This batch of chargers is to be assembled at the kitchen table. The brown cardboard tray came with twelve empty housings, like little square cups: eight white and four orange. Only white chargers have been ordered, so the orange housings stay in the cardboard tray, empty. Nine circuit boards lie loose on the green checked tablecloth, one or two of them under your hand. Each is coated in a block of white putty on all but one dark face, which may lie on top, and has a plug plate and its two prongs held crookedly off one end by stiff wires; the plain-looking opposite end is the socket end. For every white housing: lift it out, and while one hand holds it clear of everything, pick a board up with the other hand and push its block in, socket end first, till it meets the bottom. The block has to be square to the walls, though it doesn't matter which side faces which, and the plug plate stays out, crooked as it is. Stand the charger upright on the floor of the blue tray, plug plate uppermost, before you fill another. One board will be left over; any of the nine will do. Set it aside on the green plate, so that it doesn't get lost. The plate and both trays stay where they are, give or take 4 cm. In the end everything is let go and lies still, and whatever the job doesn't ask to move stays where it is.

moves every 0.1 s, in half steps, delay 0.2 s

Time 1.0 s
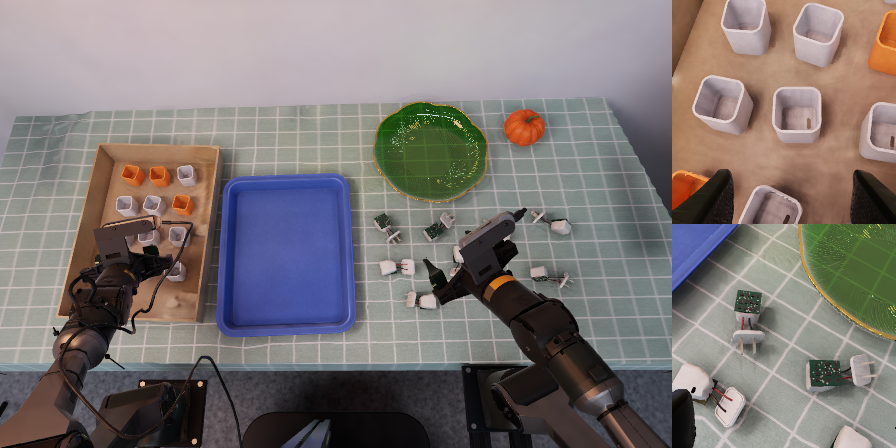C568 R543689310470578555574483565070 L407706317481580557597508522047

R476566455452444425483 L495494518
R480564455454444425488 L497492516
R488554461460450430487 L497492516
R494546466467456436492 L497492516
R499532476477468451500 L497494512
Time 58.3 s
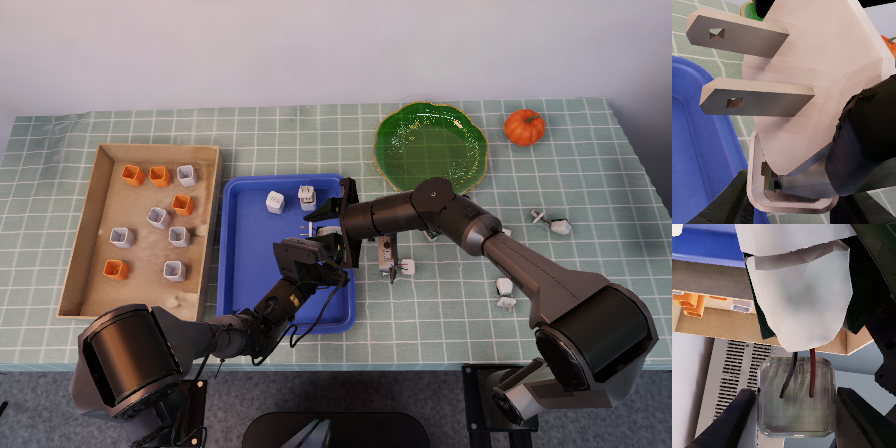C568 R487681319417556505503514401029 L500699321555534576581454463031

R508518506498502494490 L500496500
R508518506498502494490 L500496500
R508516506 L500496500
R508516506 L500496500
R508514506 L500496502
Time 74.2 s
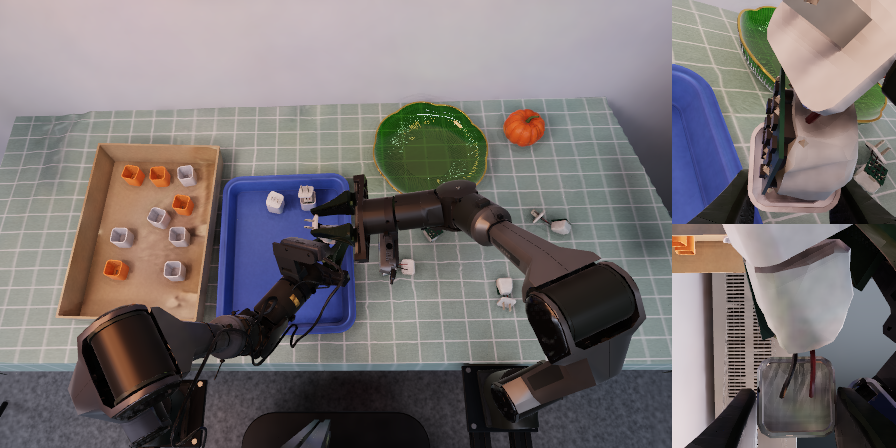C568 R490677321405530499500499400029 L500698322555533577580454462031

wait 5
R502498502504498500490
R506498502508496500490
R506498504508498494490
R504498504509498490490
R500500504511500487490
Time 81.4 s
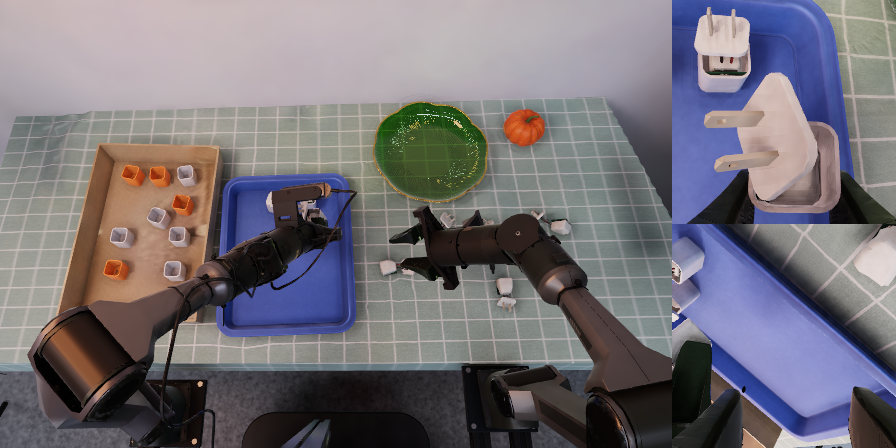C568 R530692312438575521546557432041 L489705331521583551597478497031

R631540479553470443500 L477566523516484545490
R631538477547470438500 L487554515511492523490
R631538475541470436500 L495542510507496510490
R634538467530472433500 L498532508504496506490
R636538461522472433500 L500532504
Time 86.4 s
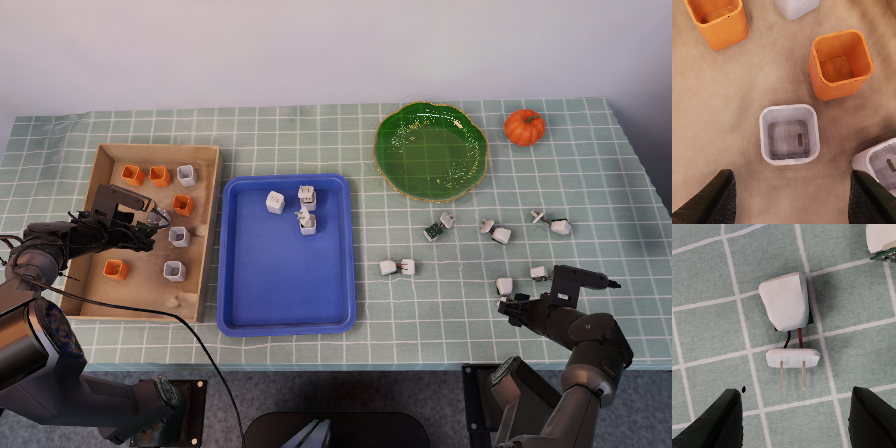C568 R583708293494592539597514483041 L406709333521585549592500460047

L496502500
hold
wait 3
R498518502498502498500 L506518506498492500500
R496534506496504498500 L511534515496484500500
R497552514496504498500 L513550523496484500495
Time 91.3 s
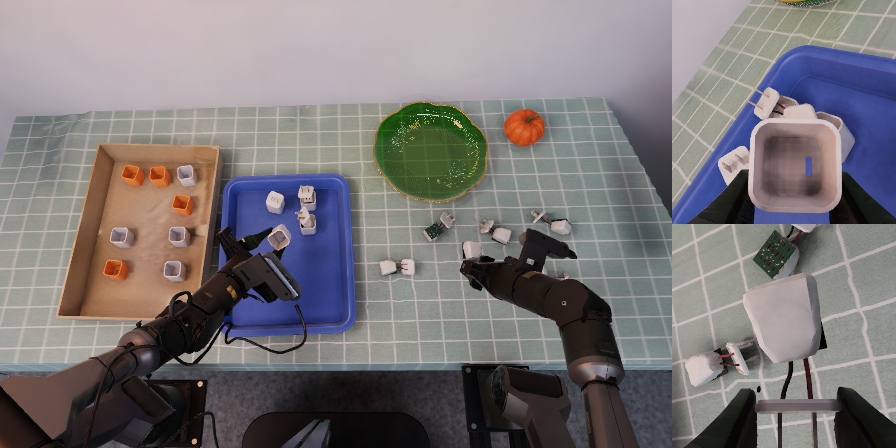C568 R551690307458580542582554479029 L480696318550547572551551431031

R368436491457500560490 L555518481509520490490
R369442485449500557490 L529510487504510492490
R369444483445498555490 L512504493502504496490
R369448479441498551490 L502502496
R367450477439496549490 L498502498
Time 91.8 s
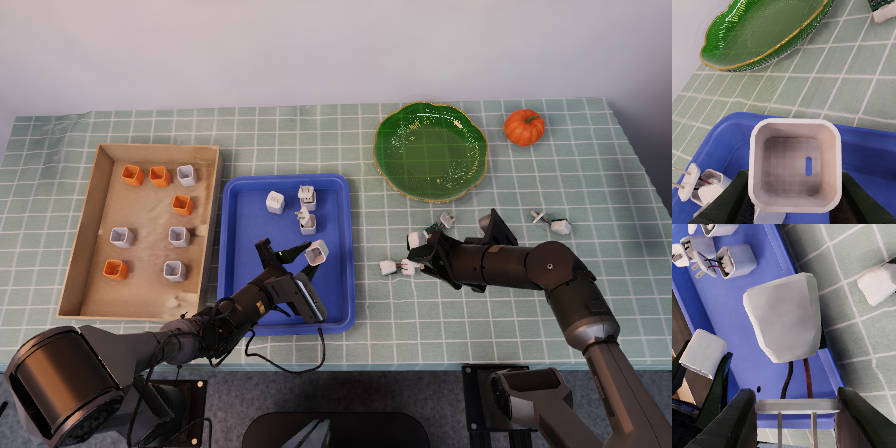C568 R525681306429568518556570456029 L489698315560542568545552427031

R375456475440496543490 L496502500
R381460476442496539490 L496502500
R401470479454496530490 L496502500
R419480482465496522490 L496504500
R439494489481496513490 L496504500
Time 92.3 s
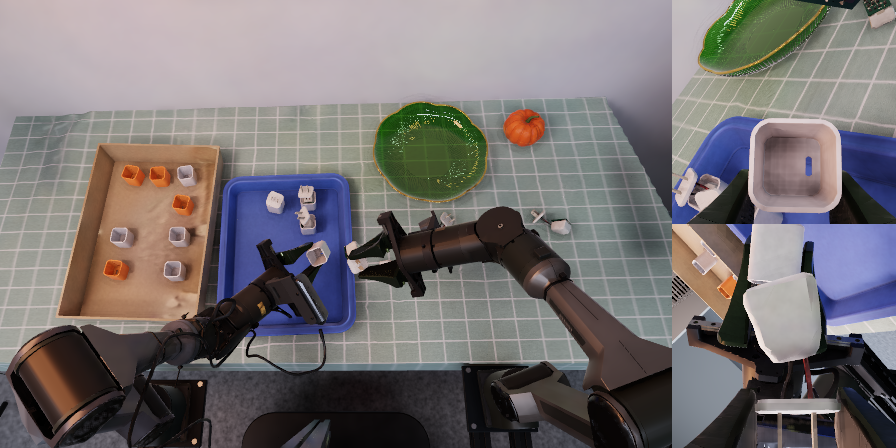C568 R502677302414551494540559429029 L490698315561542568545552428031

R452504495491496510490
R470500500500498506490
R482492501
R490486499
R492486500
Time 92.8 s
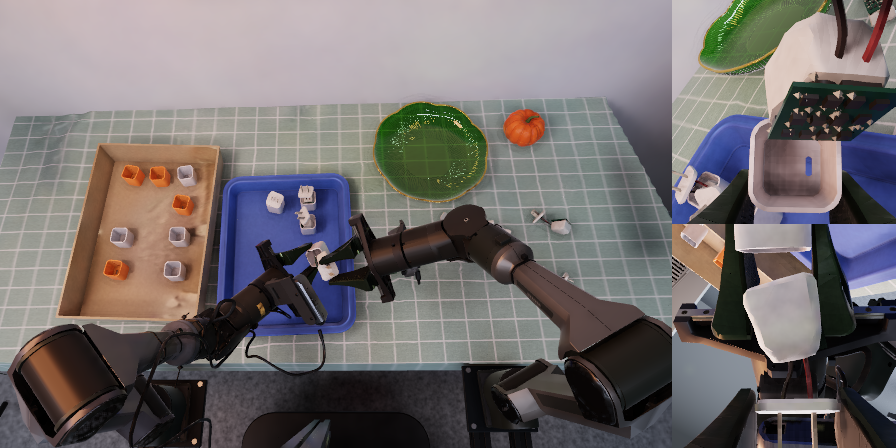C568 R495679301412547489538554425029 L489699315560542568545552428031

R494486500
R494486500
R494488500
R496490498
R498492498
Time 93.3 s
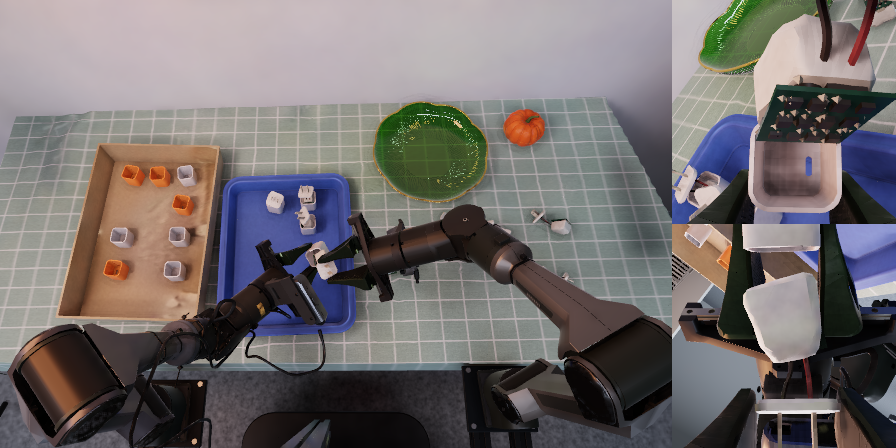C568 R495679302412547490538555426029 L489699315560542568545552428031

R500494498
R500496498
R500496498
R500496498
R500498498
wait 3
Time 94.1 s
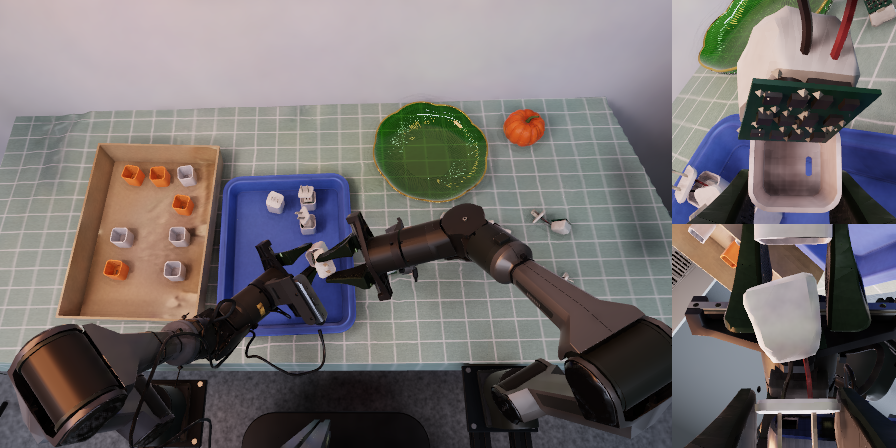C568 R494678302412546490538556426029 L489699315560542568545552428031

hold
R490510497502500504490
R482520499504500508490
R482524499502500508490
R486530499500500506490
R496528504
R504528506
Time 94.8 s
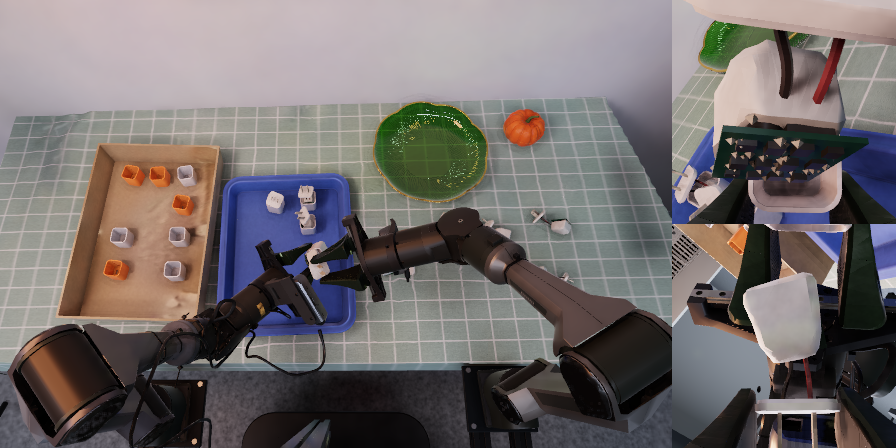C568 R491678301409541490535561429029 L489699315560542568545552428031

R508526504
R510526505
R510524505494502498490
R510522505494502498490
R508518502494502498490
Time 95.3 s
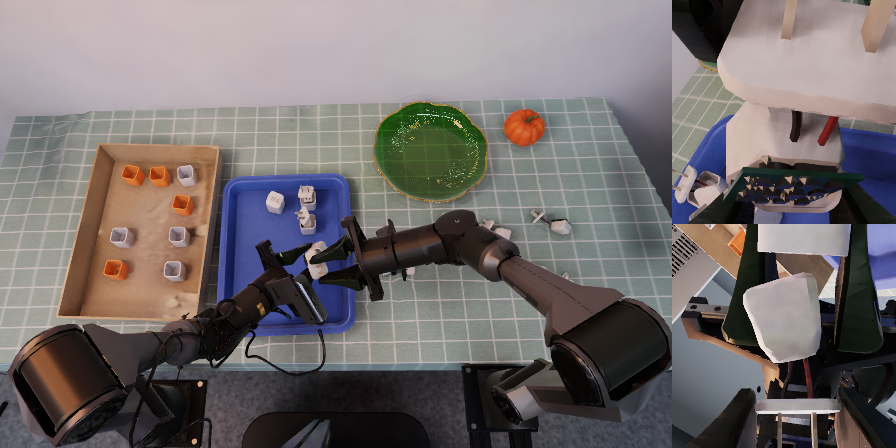C568 R491681302409540490535562430029 L489699315560542568545552428031

R506516502
R504516500
R504514500
R504514498
R504514498
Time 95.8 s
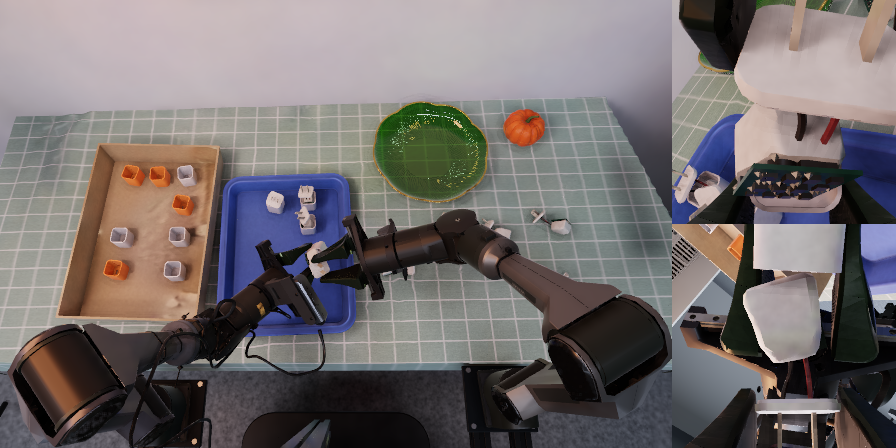C568 R492682303409540490535561429029 L489699315560542568545552428031

R504510498
R502506500
hold
hold
hold
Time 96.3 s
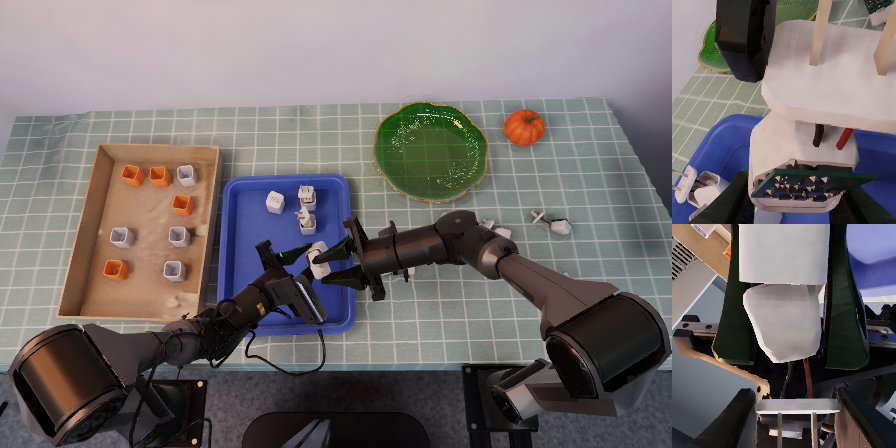C568 R492683303409541490535559428029 L489699315560542568545552428031

hold
R504500498498502498490
R506500498494502494490
R506502500494506492490
R506502502497508490490
R502502506497510486490
R498504508497514482490
R493506512497516480490
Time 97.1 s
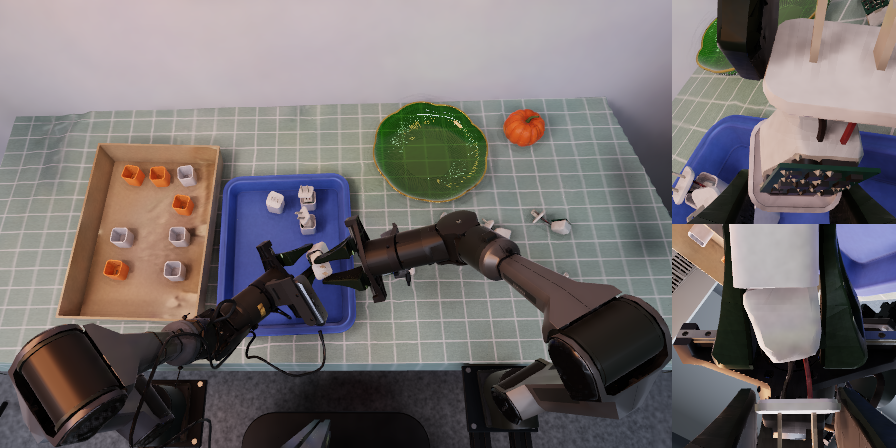C568 R493683303411544491534554423029 L490699314561542567545552427031

R491508514499516480490
R491508516499518478490
R489508517499520478490 L500496502
R489506519497520478490 L500496502
R489506521497522478490 L502496502
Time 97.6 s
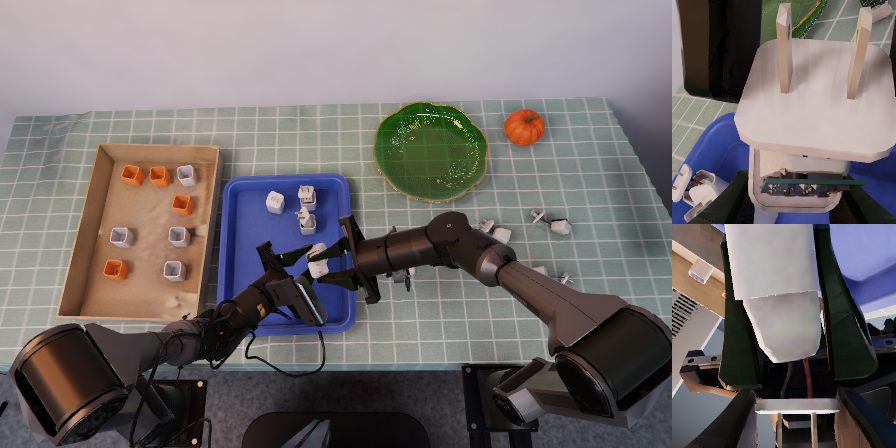C568 R490685304416555498532545417029 L489699314560543567545552427031

R493504518501516484490 L502496502
R497500516505510490490 L502494502
R499498510506504496490 L502494502
R501496510506502496490 L502496502
R501496510506502496490 L502496502
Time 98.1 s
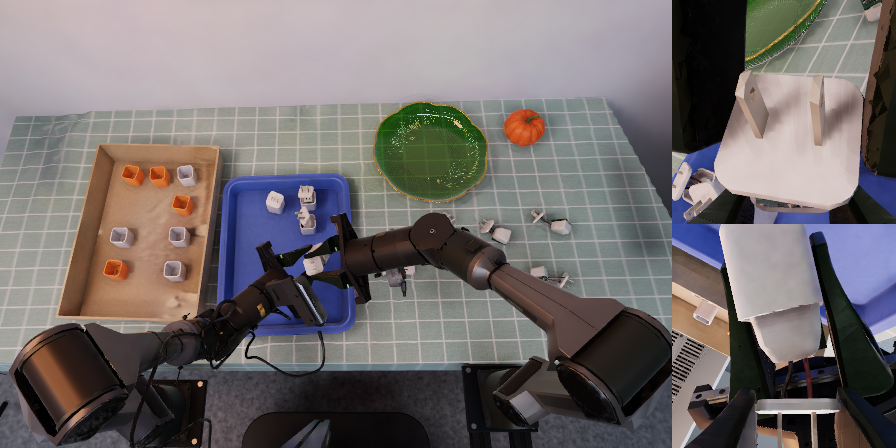C568 R489686305421561502529540413029 L489700314560543567545552427031

R499496510506502498490 L502496502
R500496508506502498490 L502496500
R500494506 L502496500
R500494504
R498494502
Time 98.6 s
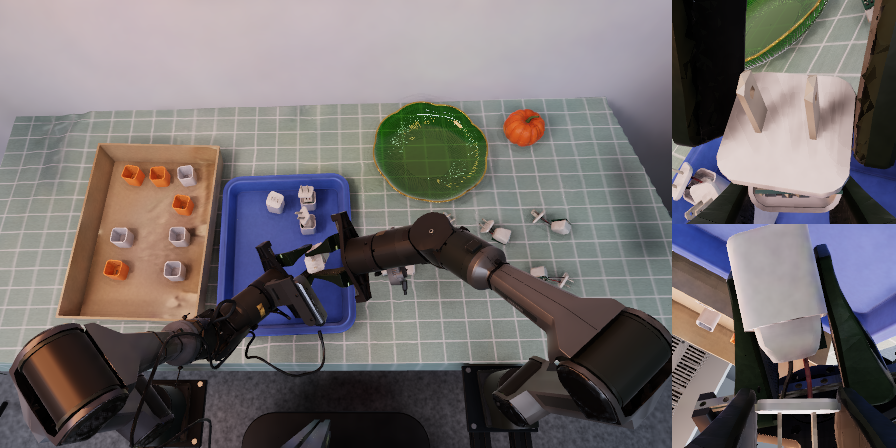C568 R489686306422562504529542414029 L489699314560543567545552427031

R498496502
R498496502
hold
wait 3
R500508508498502498490
R501516516498504496490
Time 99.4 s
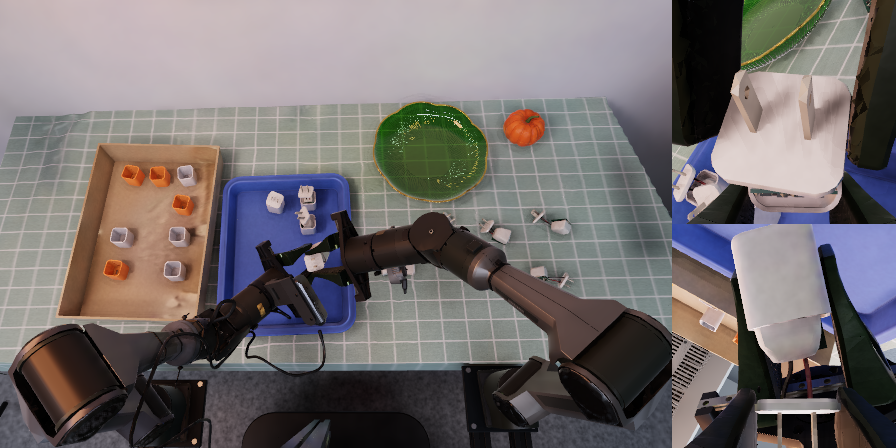C568 R489686306422562504529542414029 L489699315560542568545552427031

R503522520498504496490
R503526520
R505522516
R503514510
R502510506
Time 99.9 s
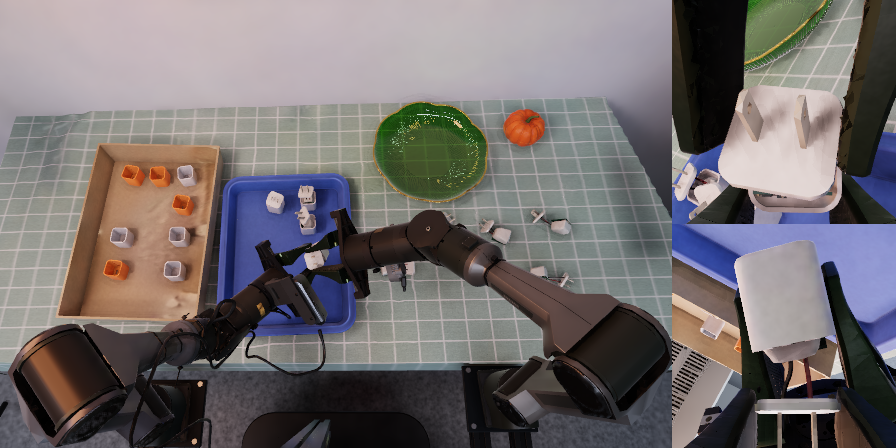C568 R489688309423564505529542414029 L489699315560542568546552428031

R502508506
R502508506
R502508504
R502506504498502500514
R500504502498500500512
